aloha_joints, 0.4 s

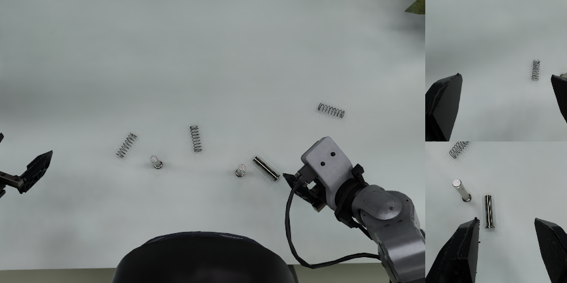R joints -1 -40 -14 -58 33 83 30, 211 -136 106, 51 47 -72, 68 -74 0, 48. L joints 3 51 53 -39 -8 83 -72, 226 290 173, 73 -29 -62, -32 -95 6, 80. Camera 99 7 718, 24 0 -97, 0 -100 0
[0.044, 0.895, 0.923, -0.677, -0.146, 1.445, -1.257, 1.00, -0.016, -0.701, -0.242, -1.017, 0.577, 1.441, 0.529, 0.60]

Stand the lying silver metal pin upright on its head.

[0.044, 0.895, 0.923, -0.677, -0.146, 1.445, -1.257, 1.00, -0.125, -0.739, -0.159, -0.970, 0.774, 1.497, 0.317, 0.55]
